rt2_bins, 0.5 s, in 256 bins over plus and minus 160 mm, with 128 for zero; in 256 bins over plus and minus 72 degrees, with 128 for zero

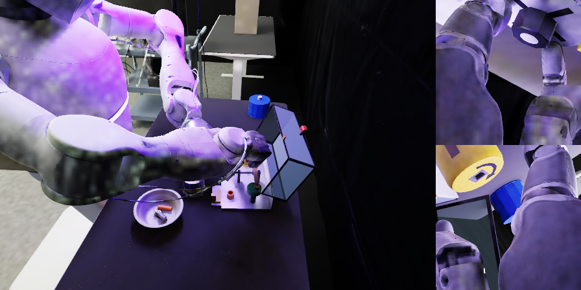R 519 85 106, -15 51 -85, -96 -28 0, 80, tips -60 -47 196, -59 -145 201, -27 -77 97, -7 -80 92, 12 -87 82. L 363 -1 76, -13 -46 -88, 96 -26 -1, 34, tips -48 70 190, -46 117 195, -27 81 97, -7 82 90, 12 88 79. Camera 516 -567 653, -10 77 -63, 99 13 0

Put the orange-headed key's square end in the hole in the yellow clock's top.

0 128 128 128 128 128 128 32 128 128 128 128 128 128 128 128 128 128 128 128 128 128 128 120 133 148 134 118 96 156 128 128 128 128 128 128 128 128 128 128 128 128 128 128 128
